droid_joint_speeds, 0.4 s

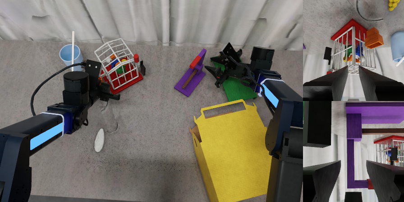R joints -8 156 114 -4 -53 -40, 614 -202 106, 52 73 -44, -81 58 1, 42. L joints -6 116 61 16 5 6, 502 182 158, 73 -18 -66, 25 97 1, 21. Camera 138 -3 873, 39 2 -92, 2 -100 -2

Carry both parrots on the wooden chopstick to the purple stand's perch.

[-0.02, -0.25, -0.16, -0.57, -0.16, -0.59, 0.70, 0.20, 0.05, 0.03, 0.03, -0.06, -0.07, 0.75]
